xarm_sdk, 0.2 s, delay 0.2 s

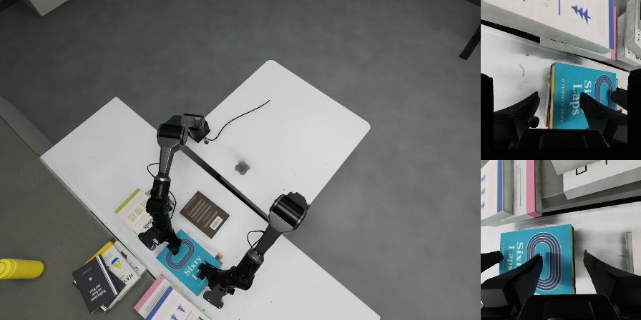R 453 25 104, 38 36 -85, 5 -93 -37, 73. L 440 223 105, 40 -39 -83, 5 -90 44, 71. Camera 338 294 1181, -29 -26 -92, -66 75 0
right.set_servo_cartesian([452.8, 25.0, 104.4, -156.3, -21.9, -6.1])
right.set_gripper_position(627)
left.set_servo_cartesian([440.5, 222.5, 105.5, 152.1, -19.5, 13.6])
left.set_gripper_position(609)

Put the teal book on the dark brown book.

right.set_servo_cartesian([453.6, 29.2, 105.0, -156.1, -21.9, -6.3])
right.set_gripper_position(623)
left.set_servo_cartesian([440.7, 218.6, 105.2, 152.0, -19.4, 13.6])
left.set_gripper_position(600)
